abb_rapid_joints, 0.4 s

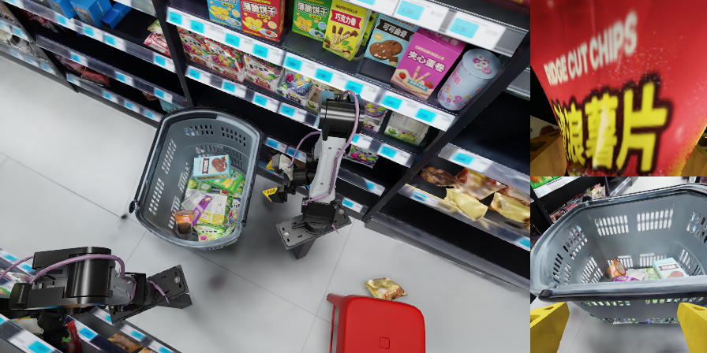R joints -31 119 18 1 -68 -92, 195 -189 -147, 42 83 -37, 86 -50 -13, 90. L joints 72 81 9 30 -51 -12, -44 523 -66, -58 69 -43, 81 47 -35, 75. Camera -185 -23 865, 36 -15 -92, -39 -92 0
T_ROB_R: MoveAbsJ [-30.7,118.7,17.6,1.2,-68.1,-92.4], vmax, fine, tool0;
T_ROB_R: g_MoveTo 90.1;
T_ROB_L: MoveAbsJ [71.8,81.1,9.3,29.8,-50.5,-11.6], vmax, fine, tool0;
T_ROB_L: g_MoveTo 75.1;

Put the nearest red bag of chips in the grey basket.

T_ROB_R: MoveAbsJ [-61.6,117.1,19.9,-0.7,-59.9,-95.1], vmax, fine, tool0;
T_ROB_R: g_MoveTo 90.5;
T_ROB_L: MoveAbsJ [71.2,76.6,10.1,23.8,-51.7,-12.3], vmax, fine, tool0;
T_ROB_L: g_MoveTo 73.6;
